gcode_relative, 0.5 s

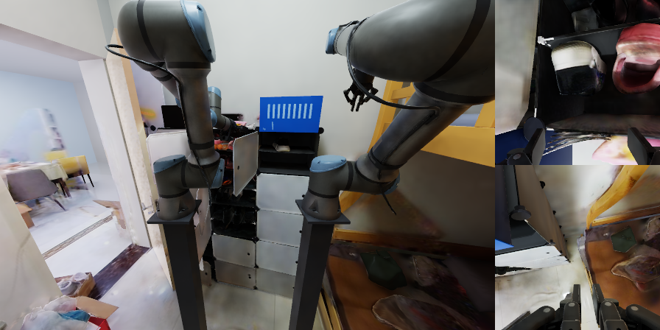R 224 -518 427, 31 -13 -94, -37 -93 0, 16. L 461 45 296, 82 -48 -31, 49 87 -2, 87. Camera -562 6 387, 95 0 -30, 0 -100 0

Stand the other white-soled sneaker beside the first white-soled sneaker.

T1 G91 G1 X0.0 Y0.0 Z0.0 A0.0 B0.0 C0.0 S15.9
T2 G91 G1 X-0.9 Y5.9 Z-43.9 A-0.8 B-3.4 C-1.2 S86.8
